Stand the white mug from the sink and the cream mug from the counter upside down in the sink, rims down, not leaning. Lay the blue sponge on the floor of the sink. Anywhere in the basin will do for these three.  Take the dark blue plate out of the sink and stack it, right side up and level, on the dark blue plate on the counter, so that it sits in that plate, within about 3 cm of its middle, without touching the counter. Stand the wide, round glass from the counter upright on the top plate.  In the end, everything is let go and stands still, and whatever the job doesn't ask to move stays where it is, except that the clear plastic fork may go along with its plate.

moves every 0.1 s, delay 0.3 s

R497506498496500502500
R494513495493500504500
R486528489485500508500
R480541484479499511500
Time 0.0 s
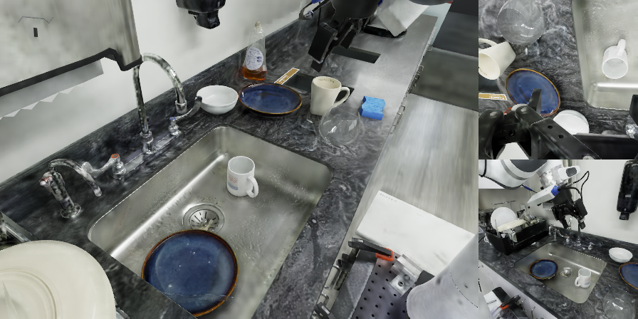C540 R545557397499592538431527433088e629490286

R473554480475498512460
R468561479474497513460
R465567477474497513460
R463570477474498512460
R462573476475498511462
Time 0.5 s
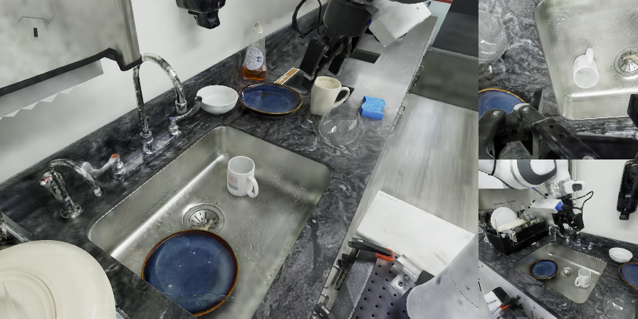C540 R540569392489598517428504430080e628487293

R461575476476498511471
R461578477478498510481
R461579478479499509490
R461581479480499508500
R461581482482499508500
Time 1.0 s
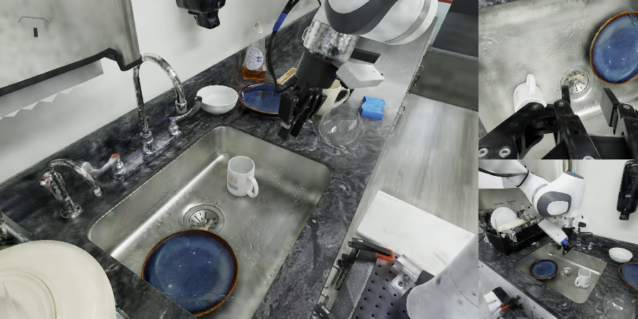C540 R527595380474595482432469434032e616483311

R460580485484498507500
R459581486485498506500
R460576486487497505500
R461572486488497505500
R465562488491498504500
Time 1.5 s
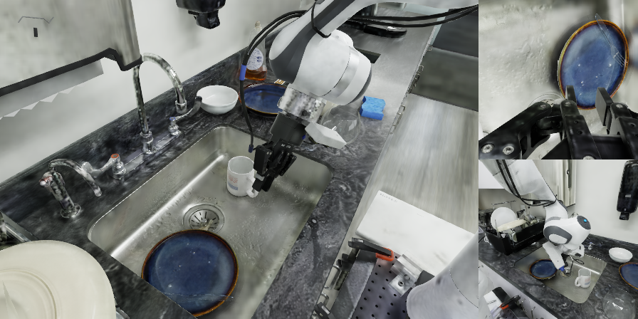C540 R514624368463583458437444447026e588486328

R469552490493498504500
R476537495495499504500
R481524498496500504500
R486511501498500504500
R489502503499500504500
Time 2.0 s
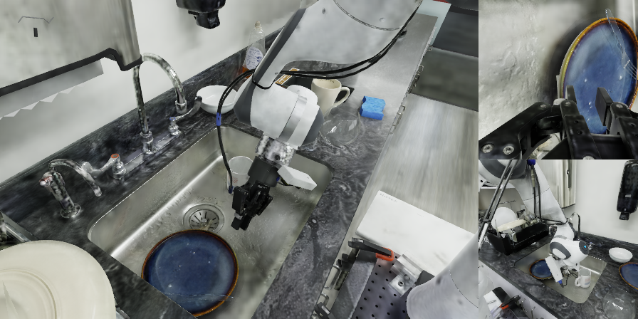C540 R504649361462576446439436453026e562499338

R491497503499500504500
R493496503499500504500
R494496502499500503500
R495497502499500503500
R496498501
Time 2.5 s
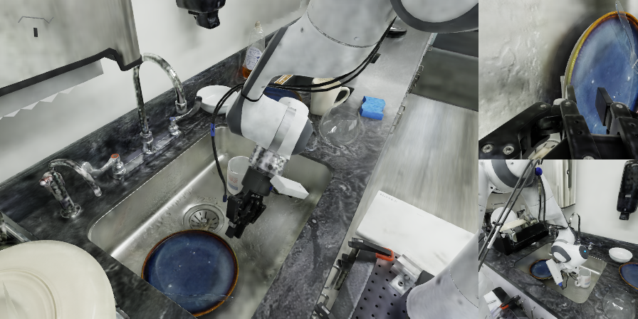C540 R501654360462574445440435454026e557504341

R497499501
hold
hold
hold
hold
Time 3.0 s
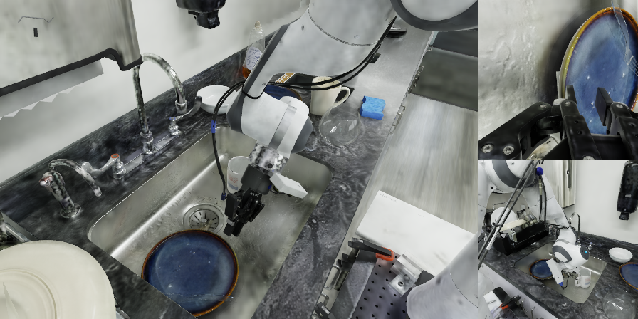C540 R500653361460573444442433454026e557504342

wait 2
R500504499
R501509498
R500519496500500501500
R500529495
R498531493
R496531492
R494524494
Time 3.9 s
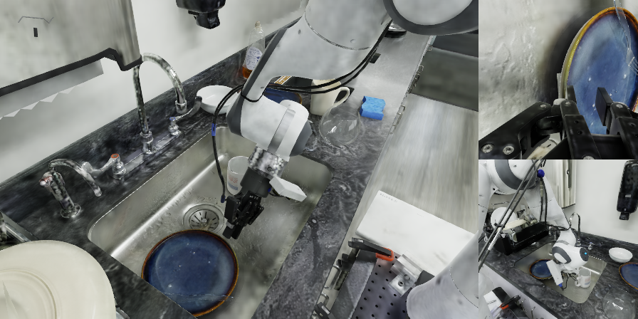C540 R499655359459572444442432455026e556506343

R494518496
R496511500
R498506503
R500503504
R501502504
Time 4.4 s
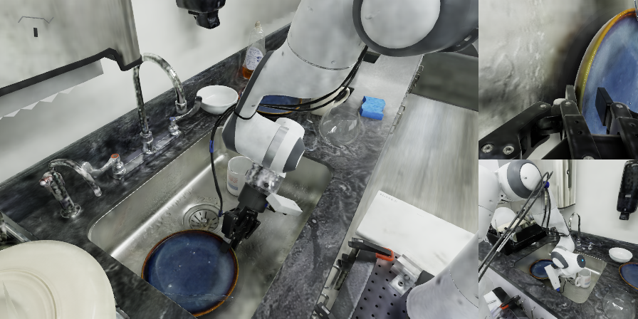C540 R498664355459570442443431456026e551512345

R502502504
R502502504
R502502502
hold
hold
